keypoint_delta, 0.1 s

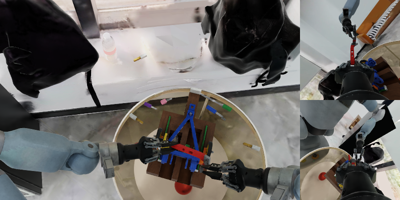R 163 903 169, -81 53 26, -22 -67 71, 18. L 83 961 256, 98 12 16, 1 78 -62, 19. Camera 1232, 0 92 40, 100 0 0

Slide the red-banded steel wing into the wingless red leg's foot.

R502502503497488513505512488 L500500500500485512500515488
